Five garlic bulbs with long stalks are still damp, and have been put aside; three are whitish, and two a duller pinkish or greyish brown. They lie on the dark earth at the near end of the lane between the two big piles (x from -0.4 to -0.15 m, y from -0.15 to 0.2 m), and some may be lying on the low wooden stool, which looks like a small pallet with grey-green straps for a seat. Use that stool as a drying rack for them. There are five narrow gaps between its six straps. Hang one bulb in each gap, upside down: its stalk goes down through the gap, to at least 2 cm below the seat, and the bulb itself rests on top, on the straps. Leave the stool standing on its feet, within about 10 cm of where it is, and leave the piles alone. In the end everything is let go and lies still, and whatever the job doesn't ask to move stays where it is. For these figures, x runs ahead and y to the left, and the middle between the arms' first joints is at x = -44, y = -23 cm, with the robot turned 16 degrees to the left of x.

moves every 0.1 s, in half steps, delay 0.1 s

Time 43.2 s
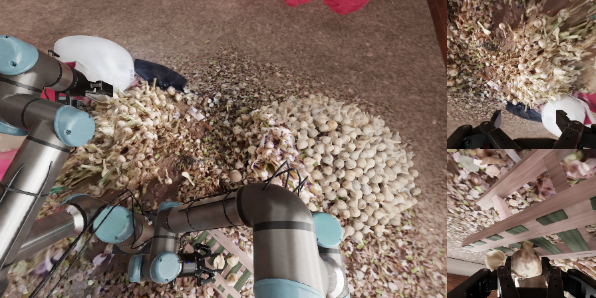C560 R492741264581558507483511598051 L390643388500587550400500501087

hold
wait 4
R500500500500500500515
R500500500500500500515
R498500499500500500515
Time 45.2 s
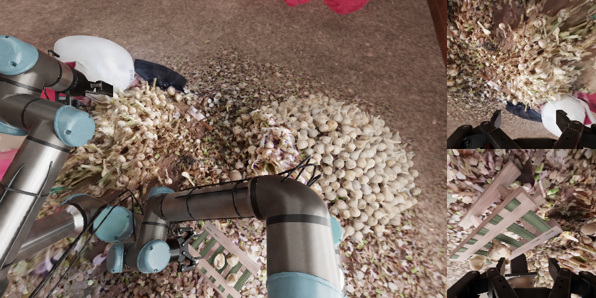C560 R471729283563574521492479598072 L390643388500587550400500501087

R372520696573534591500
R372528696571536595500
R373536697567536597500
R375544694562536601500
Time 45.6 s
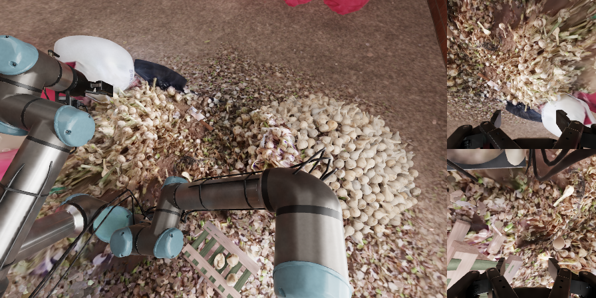C560 R455733307536585539518453586072 L390643388500587550400500501087

R378550693557536603500
R383564689551536605500
R381570688550536608500
R500500500500500500500
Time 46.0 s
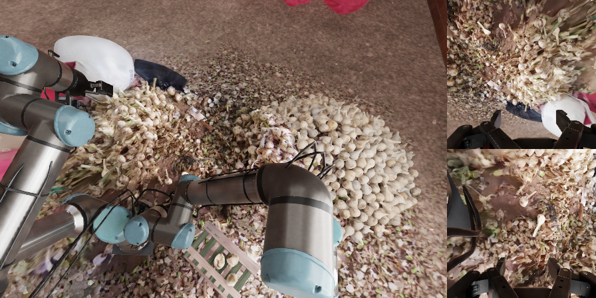C560 R447737320520585549537447576072 L390643388500587550400500501087

R500500500500500500500
R508500498
R511498492
R507498495
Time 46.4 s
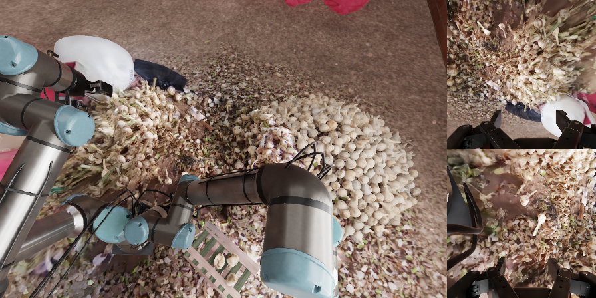C560 R447738321519585549538447576072 L390643388500587550400500501087

R505496496
R501496498
R499496497
R499496497
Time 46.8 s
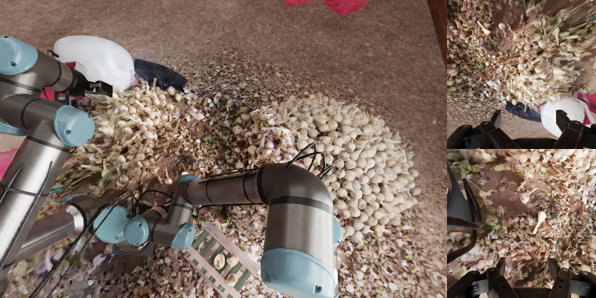C560 R448737320520585549537447576072 L390643388500587550400500501087

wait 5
R515500518
R530502533
R540506555502502505500
R545510571504504509500
R519524589509510528484
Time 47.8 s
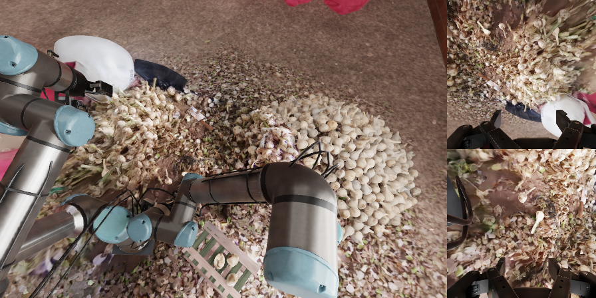C560 R450738324519585549538447576072 L390643388500587550400500501087

R495536603516516546484
R457552609520524566484
R430564612524528580490
R411570613523532591500
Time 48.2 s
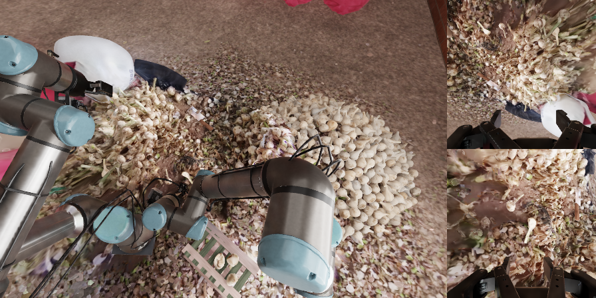C560 R448742336505584554554452570055 L390643388500587550400500501087

R401572612520532596500
R395576609516530598500
R395578606513528599500
R401590596508524587500
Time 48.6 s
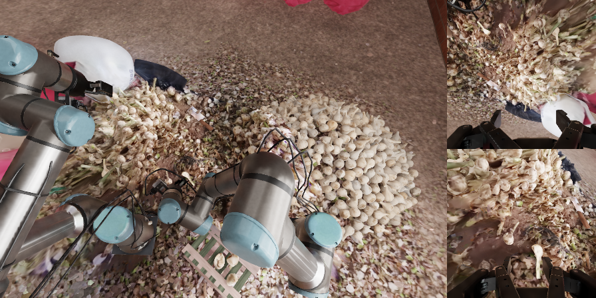C560 R435751350480576562577474558055 L390643388500587550400500501087

R405598587507520577500
R426596562505514553500
R446592543502508533500
R467568525501504519500
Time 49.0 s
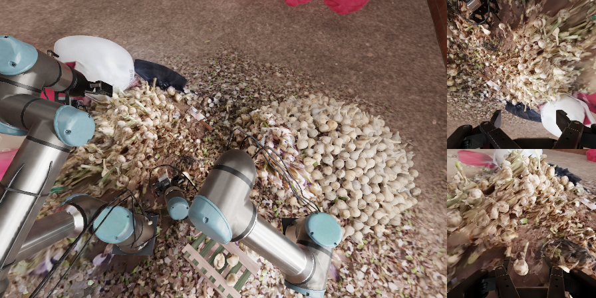C560 R425760359464567565586495551055 L390643388500587550400500501087

R483546514500502509500
R493528508
R498516503
R501510503
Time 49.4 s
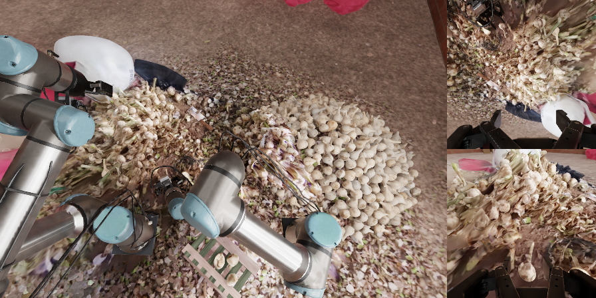C560 R422766361461564566586500550055 L390643388500587550400500501087

R500500500
hold
hold
hold
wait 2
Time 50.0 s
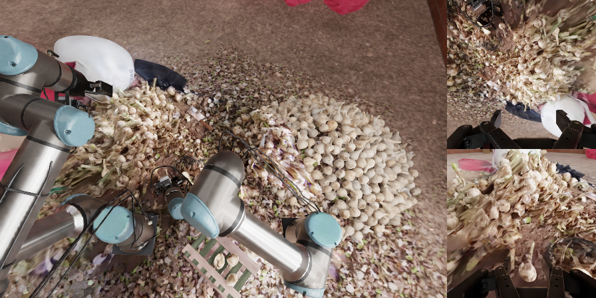C560 R421766361461564566586500550055 L390643388500587550400500501087

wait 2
R502502501489510496500
R502504501477520492500
R502504501468532487500
R501504503463540484500
R501510503465540485500
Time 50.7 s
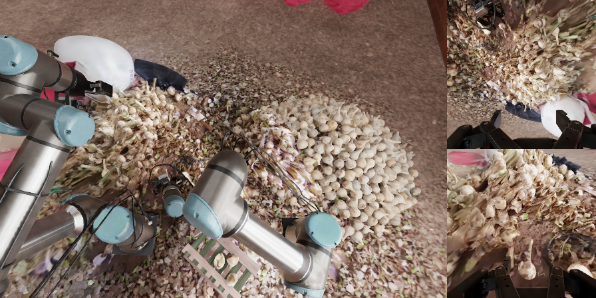C560 R422767361470572562591502542055 L390643388500587550400500501087

R502516505468538484500
R502522505476528489500
R501526507486520492500
R501528507493512496500
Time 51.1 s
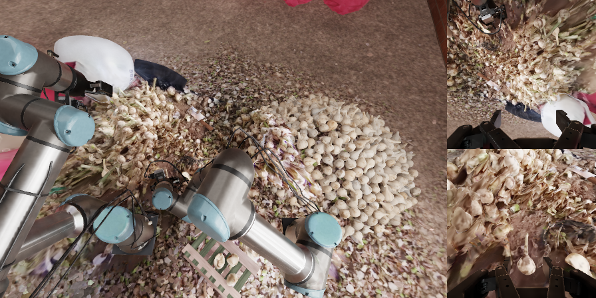C560 R422769361483581556596500528055 L390643388500587550400500501087

R498530508497506498500
R499534506
R498534508
R499530506
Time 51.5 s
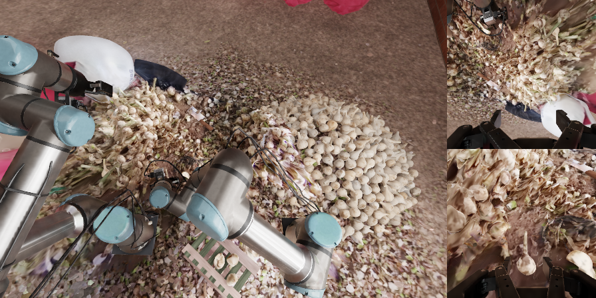C560 R422772362485582556597500526055 L390643388500587550400500501087

R499526506
R499522506
R500520504
R500520504
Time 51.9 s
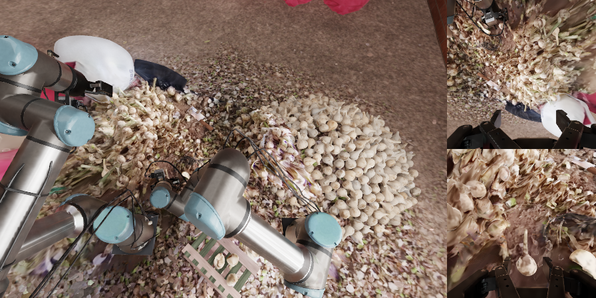C560 R421775363485582556597500526055 L390643388500587550400500501087

R500518504
R500518504
R500516504
R500518504
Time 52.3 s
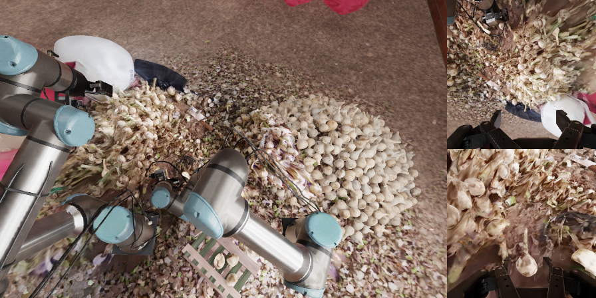C560 R421776363485582556597500526055 L390643388500587550400500501087

R500518504
R500518504
R500518504
R498514503500500500460
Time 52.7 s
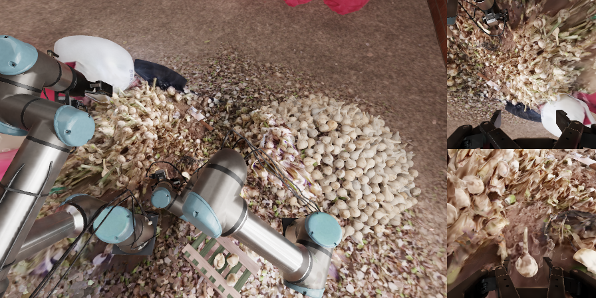C560 R421778363485582556597500526055 L390643388500587550400500501087

R499510502500500500460
R499508502500500500460
R499506502
R499506502500500500460
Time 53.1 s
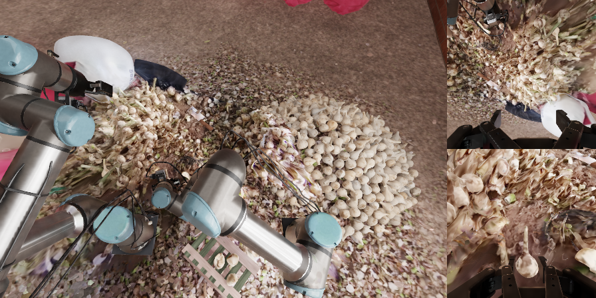C560 R421779363485582556597500526037 L390643388500587550400500501087

R502506501500500500466
R502504501500500500466
R503504499498500499466
R503504499
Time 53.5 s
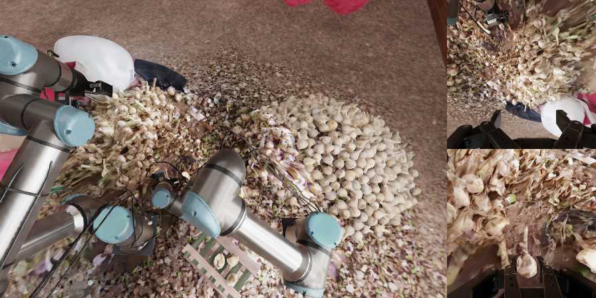C560 R421779364485582556597500526034 L390643388500587550400500501087

R503504499
R500500500500500500490
hold
R500498500
hold
R501474503
R503452506
R508416507497500501490
R513386505495502502467
R531372478480506507467
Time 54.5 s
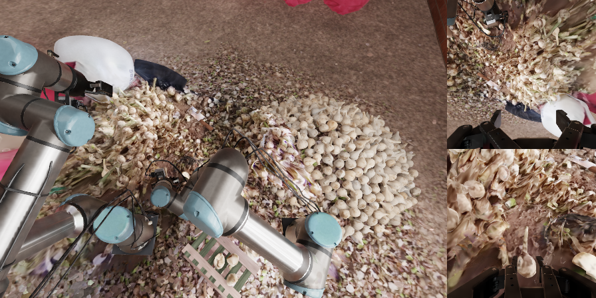C560 R421774364485582556597500526032 L390643388500587550400500501087

R548364451467510514467
R569366417449516522490
R587370390435520526490
R600374370425524527490
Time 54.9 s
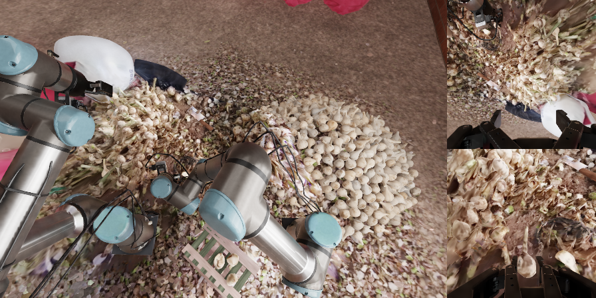C560 R427757358482588543597510520032 L390643388500587550400500501087

R608378356418526527490
R614388346415528526490
R618396339412530522490
R622406332411530519490
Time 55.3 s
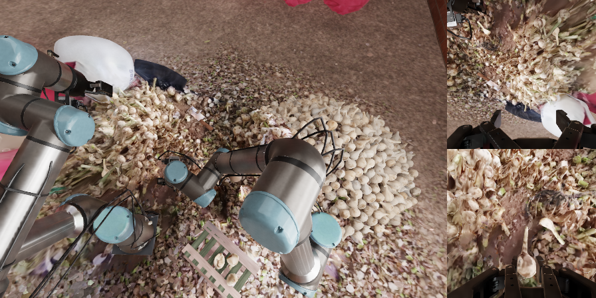C560 R440743341475596514597525504032 L390643388500587550400500501087

R623414330409530515490
R625424327408530513490
R626432325409528511490
R627444323408528508490
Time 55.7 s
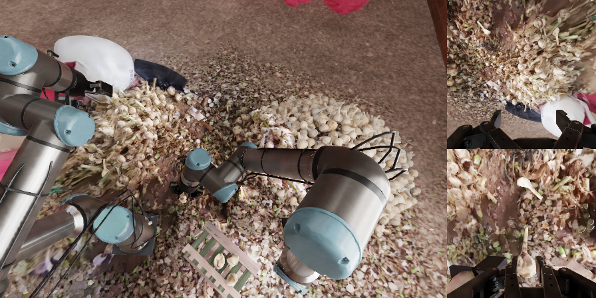C560 R455733321469593481594528482032 L390643388500587550400500501087

R628452322408526505490
R628460322407526503490
R628464322408524501490
R621472329411522498490
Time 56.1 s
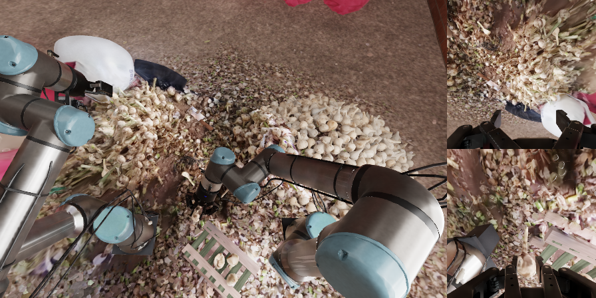C560 R471728300464579451591518463032 L390643388500587550400500501087

R616478338415518496490
R588498375436514496490
R562518411454510497490
R536520444471506498490
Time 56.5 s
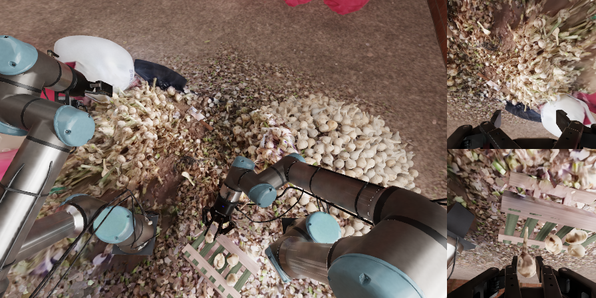C560 R484726282461560431588503453032 L390643388500587550400500501087

R519518470484504500490
R510510483491502500490
R505506491
R503502495
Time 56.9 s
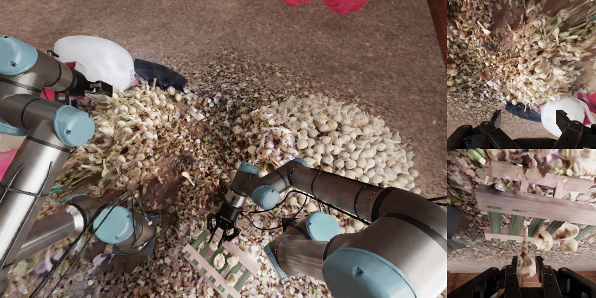C560 R486728278460556428587500451032 L390643388500587550400500501087

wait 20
R503506502501500503490
R505512503500498504490
R507520504499498506490
R509526505499498506490
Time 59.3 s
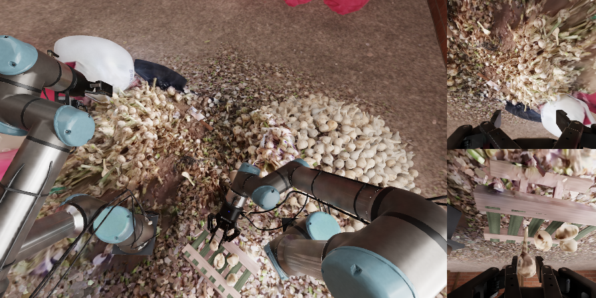C560 R486729278459555427587501452032 L390643388500587550400500501087

R508528502
R506530501
R503532499
R503532499
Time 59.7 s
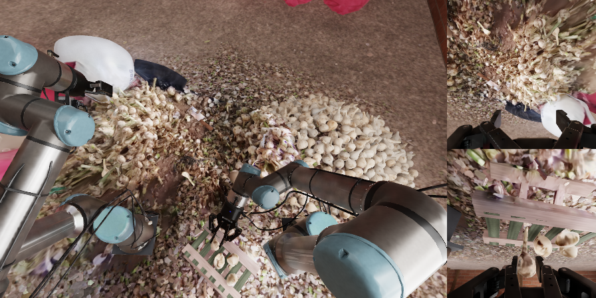C560 R487732279459554427588502452032 L390643388500587550400500501087

R501532498
R502532497
R502532497
R502532497
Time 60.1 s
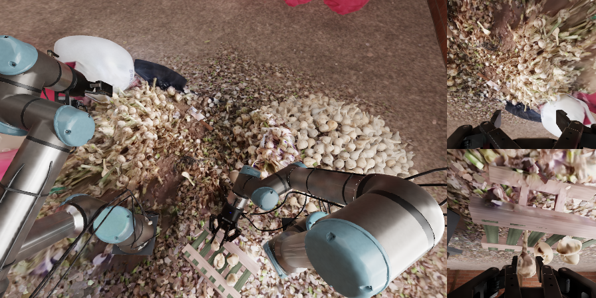C560 R487736279459554427588502452032 L390643388500587550400500501087

R500532496
R499530497
R499530497
R499528497
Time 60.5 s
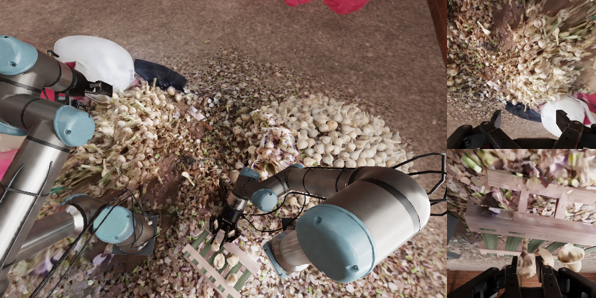C560 R487740279459554427588503452032 L390643388500587550400500501087

R499526497
R499524497
R499518497
R502512497
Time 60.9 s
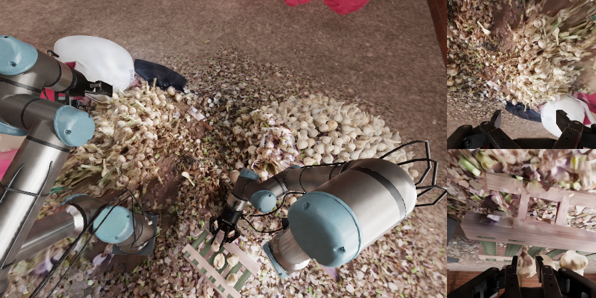C560 R487742279459554427588503452032 L390643388500587550400500501087

R502508497
R502504497
hold
hold
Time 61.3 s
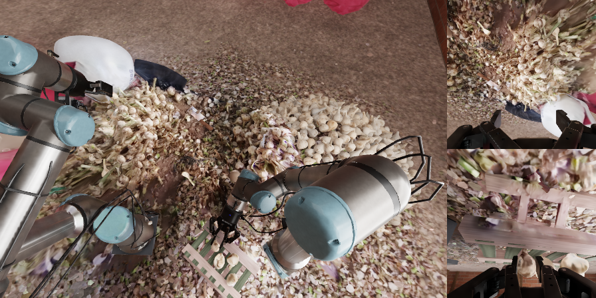C560 R487744279459554427588502452032 L390643388500587550400500501087

hold
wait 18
R500500500500500500515
R500500500500500500515
R500500500500500500515
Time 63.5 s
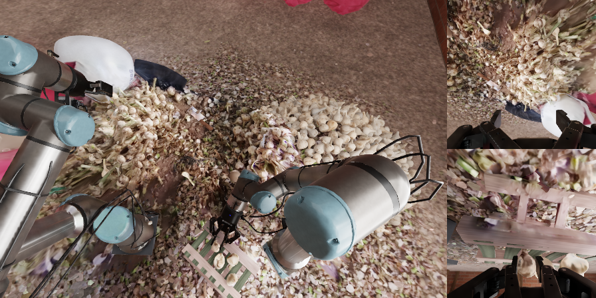C560 R487744278459554427588502452032 L390643388500587550400500501087

R500500500500500500515
R506478510500500500510
R512456520
R516432537499502497500
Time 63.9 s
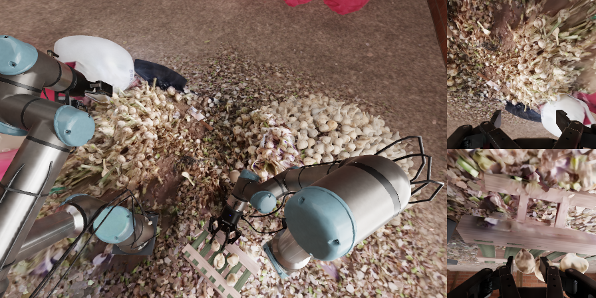C560 R487742279459554427588502452047 L390643388500587550400500501087

R518414549498502495500
R500420578499508474508
R481432604500514454508
R451456636501526425508
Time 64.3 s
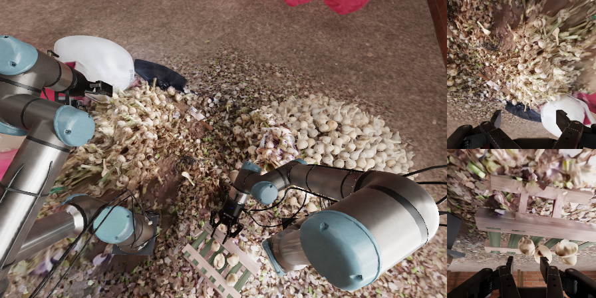C560 R488733286460556427587497450047 L390643388500587550400500501087

R426478660505534402508
R407496677508544388500
R392510689513552379500
R384522694521558377500
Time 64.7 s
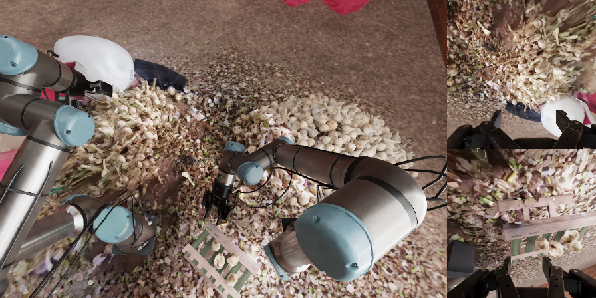C560 R480730306477570433571464439055 L390643388500587550400500501087

R381532697527562375500
R381540697533566376500
R383546696539568377500
R384556694546570381500
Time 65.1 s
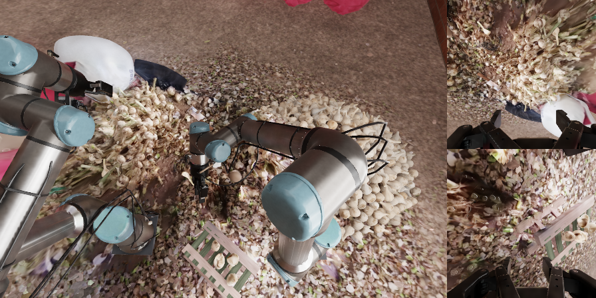C560 R466734330502583444527446421055 L390643388500587550400500501087

R385562692553572385500
R387574689560572389500
R392584685566570395500
R407604661563562407500
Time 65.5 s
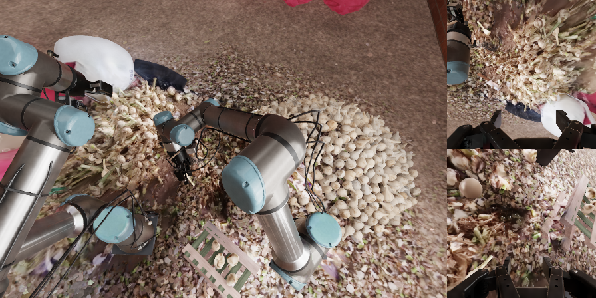C560 R452741353529586458478463410055 L390643388500587550400500501087

R424622639559554419500
R452620594543536444500
R476614555529522464500
R490584526515512481500
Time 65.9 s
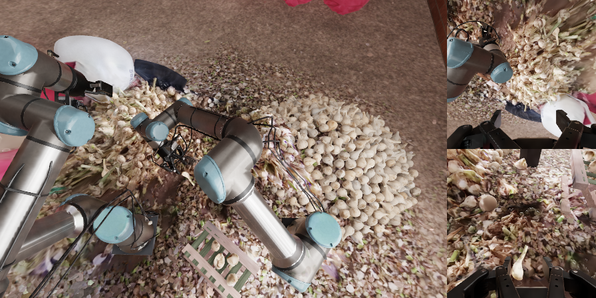C560 R443755369548582469453495412055 L390643388500587550400500501087

R499556511508506491500
R500532504505502496500
R499518502
R500510500
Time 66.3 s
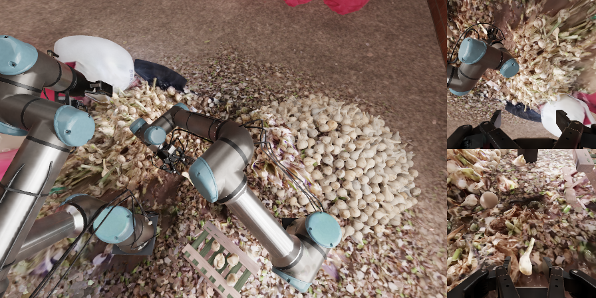C560 R443761370551581471451500413055 L390643388500587550400500501087

R500508500
R500504500
hold
hold
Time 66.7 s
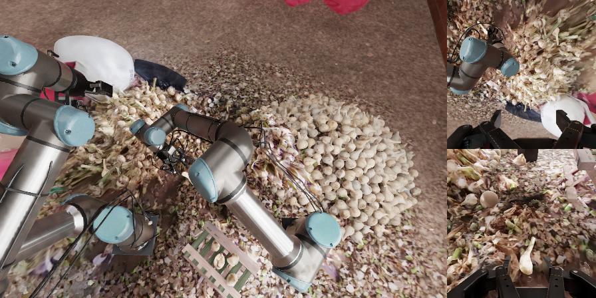C560 R443762370551581471451500413055 L390643388500587550400500501087

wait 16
R501506498498500499500
R503514499497498498500
R504522497497496496500
R506530497496496495500
R506528497497496496500
R507528495
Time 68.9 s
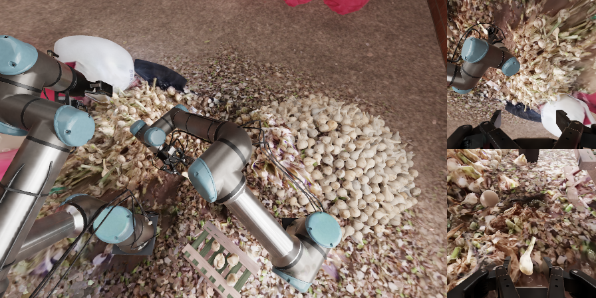C560 R443763370552580471452500412055 L390643388500587550400500501087

R507528495499496497500
R507530495
R508534493
R508534493
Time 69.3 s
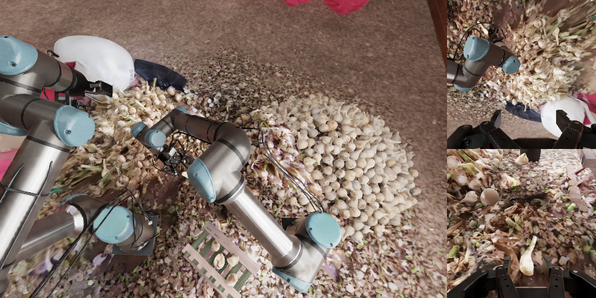C560 R444766370553580472453500412055 L390643388500587550400500501087

R508536493
R508536493
R508536493
R507532495
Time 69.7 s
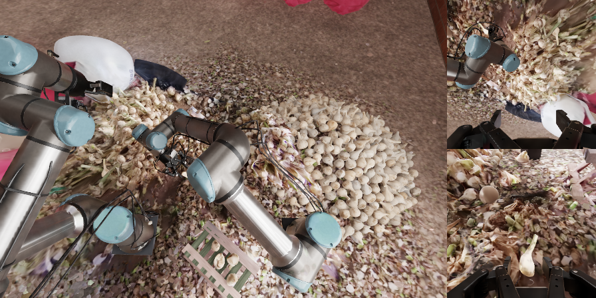C560 R445769370553580472453500412055 L390643388500587550400500501087

R507528495
R507524495
R505522496
R505518496498500499460
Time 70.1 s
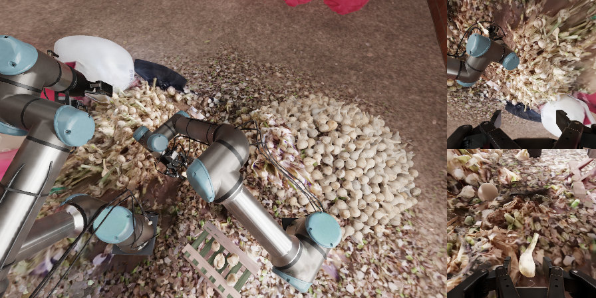C560 R445772369553580472453500412055 L390643388500587550400500501087

R505514496498500499460
R504512497498500499460
R504510497
R504508497498500499460
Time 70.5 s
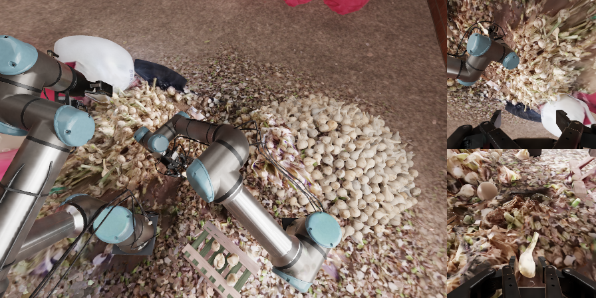C560 R445773369553580472453500412026 L390643388500587550400500501087

R504508497498500499474
R504506497498500499476
R504506497499500497476
R504504497499500497476
R503504499
R503504499
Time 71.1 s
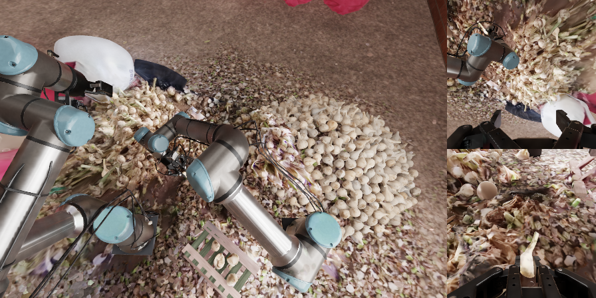C560 R445773369553580471453500412024 L390643388500587550400500501087

R501504498
R501504498
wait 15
R500500500
hold
hold
hold
R500474500
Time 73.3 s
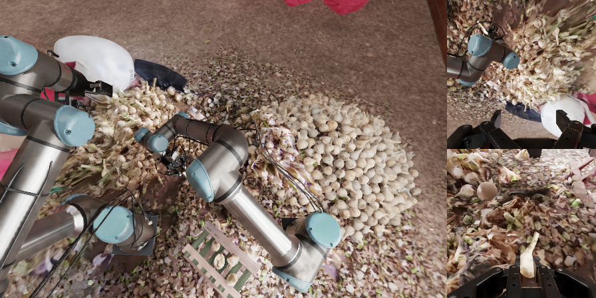C560 R445773369554579471453500412024 L390643388500587550400500501087

R500450500
R502412492496496503490
R502378488492490507490
R511362456475468520490
R521356425456446533490
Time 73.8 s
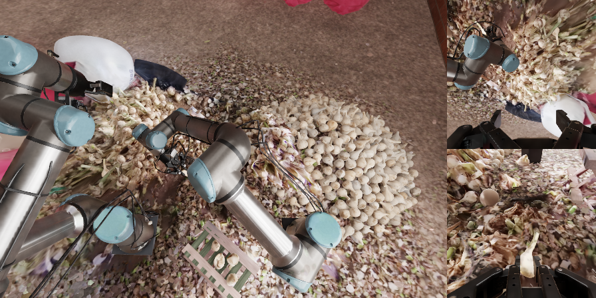C560 R446763368553579471456497410024 L390643388500587550400500501087

R530364393441426545490
R537372372428410554490
R540382360425402561490
R543388354424398565490
